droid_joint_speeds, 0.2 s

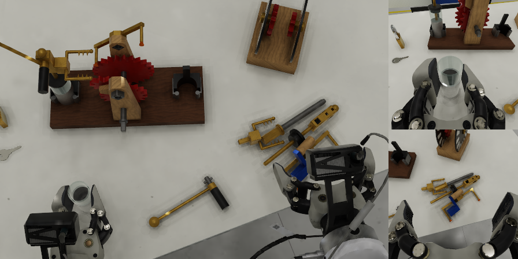R joints -120 -82 71 -128 -96 29 29, 360 -192 127, 89 -15 -42, -16 -99 1, 126. L joints 108 -77 -77 -99 81 -1 8, 425 168 75, 96 -26 -15, -26 -97 1, 36. Camera 204 50 925, 30 -9 -95, -29 -96 0

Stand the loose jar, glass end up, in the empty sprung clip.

[0.00, 0.00, 0.00, 0.00, 0.00, 0.00, 0.00, 0.00, -0.16, -0.15, 0.21, -0.08, 0.16, 0.14, -0.26, 1.00]
